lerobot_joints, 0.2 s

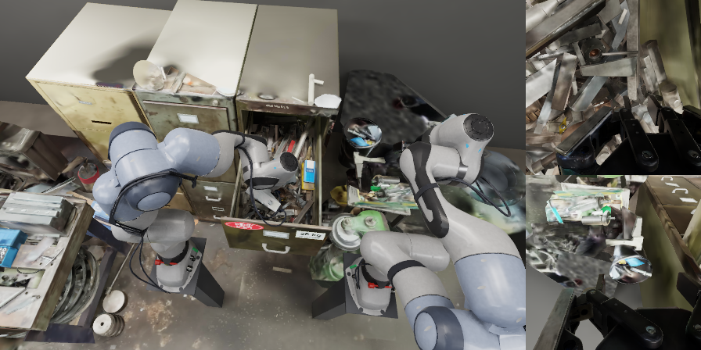R joints -1 -62 -8 -160 -5 125 -7, 345 -442 1472, 44 0 -90, -3 100 -2, 88. L joints 5 -3 -62 -145 20 132 -49, 268 81 1210, 14 30 -94, 36 87 33, 28. Camera -289 12 2278, 51 5 -86, 10 -99 0
{"right_j1.pos": -1.3, "right_j2.pos": -62.1, "right_j3.pos": -7.8, "right_j4.pos": -159.8, "right_j5.pos": -5.2, "right_j6.pos": 124.6, "right_j7.pos": -6.6, "right_grip.pos": 100, "left_j1.pos": 5.1, "left_j2.pos": -2.6, "left_j3.pos": -62.2, "left_j4.pos": -144.8, "left_j5.pos": 19.6, "left_j6.pos": 132.0, "left_j7.pos": -48.8, "left_grip.pos": 32}

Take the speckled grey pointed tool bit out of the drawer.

{"right_j1.pos": -1.3, "right_j2.pos": -62.1, "right_j3.pos": -7.8, "right_j4.pos": -159.8, "right_j5.pos": -5.2, "right_j6.pos": 124.6, "right_j7.pos": -6.6, "right_grip.pos": 100, "left_j1.pos": 6.3, "left_j2.pos": 3.3, "left_j3.pos": -61.7, "left_j4.pos": -146.0, "left_j5.pos": 26.7, "left_j6.pos": 134.0, "left_j7.pos": -55.0, "left_grip.pos": 32}
